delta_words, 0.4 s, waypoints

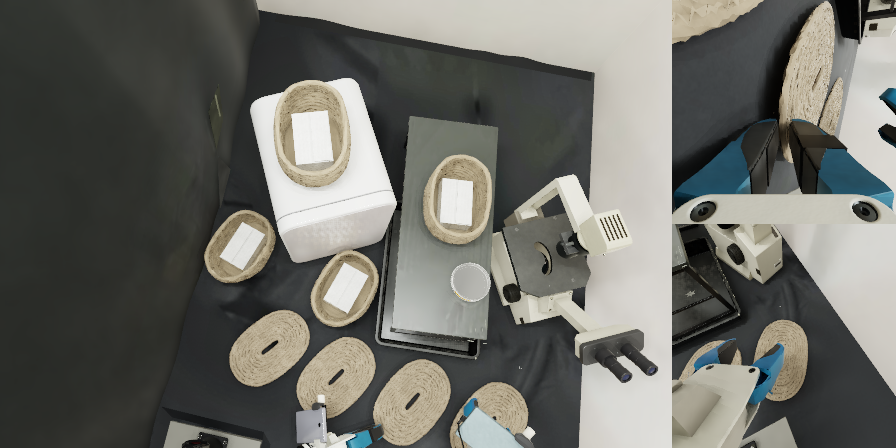R 363 1117 -159, 45 77 46, 77 -7 -64, 73. L 107 1209 -195, 83 47 29, 44 -88 16, 8. Camera 1232, 0 96 28, 100 0 0

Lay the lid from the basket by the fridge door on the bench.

R right 0 tipaway 0 close 1 L right 1 up 4 tipaway 1 open 16
